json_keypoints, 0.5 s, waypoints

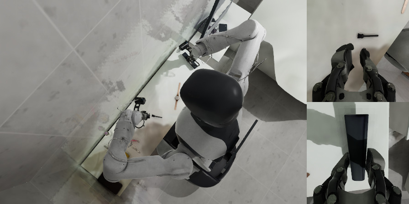R 316 -422 35, 17 -5 -98, -24 -97 0, 35. L 299 117 83, -15 -39 -91, -81 -48 34, 13. Camera 144 247 1383, 13 -17 -98, -78 -62 0
{"right": {"points": [294.7, -416.6, 152.7, 322.3, -395.5, 34.6, 309.2, -448.5, 34.7]}, "left": {"points": [317.2, 163.9, 192.1, 285.4, 109.3, 88.8, 312.0, 125.0, 77.5]}}

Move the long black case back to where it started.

{"right": {"points": [294.0, -424.0, 137.3, 319.5, -410.2, 19.3, 310.2, -448.4, 19.3]}, "left": {"points": [317.0, 163.7, 191.9, 285.4, 109.1, 88.5, 312.0, 124.9, 77.3]}}
